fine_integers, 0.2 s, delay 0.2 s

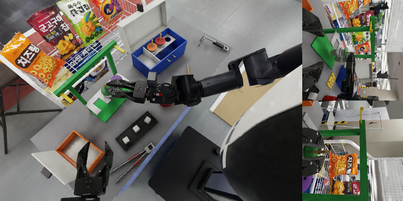R 540 65 143, 88 47 0, 47 -88 0, 19. L 408 252 135, 65 -74 -17, -75 -66 0, 61. Camera 197 207 704, 26 -33 -91, -79 -62 0
53989,6501,14302,-19508,-4857,-19392,1900,40844,25243,13462,18889,-8488,15865,6119

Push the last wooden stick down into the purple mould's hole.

53122,6162,14593,-19481,-4865,-19390,2008,40872,25247,13488,18893,-8486,15859,5982
